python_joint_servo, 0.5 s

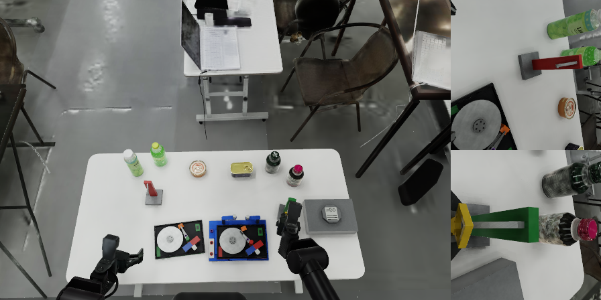R joints -19 -31 31 -82 -59 25 -36, 527 -286 86, 69 -15 -71, -22 -98 0, 16. L joints 24 33 10 -121 30 41 -4, 381 321 154, 72 -17 -67, -23 -97 0, 105. Camera 70 -49 1437, 49 2 -87, 3 -100 0
right.servo_j([-0.326, -0.540, 0.543, -1.423, -1.030, 0.428, -0.637])
right.gripper.move(0.016)
left.servo_j([0.420, 0.573, 0.171, -2.118, 0.518, 0.721, -0.067])
left.gripper.move(0.105)

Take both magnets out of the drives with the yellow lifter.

right.servo_j([-0.294, -0.561, 0.533, -1.482, -1.047, 0.438, -0.667])
right.gripper.move(0.000)
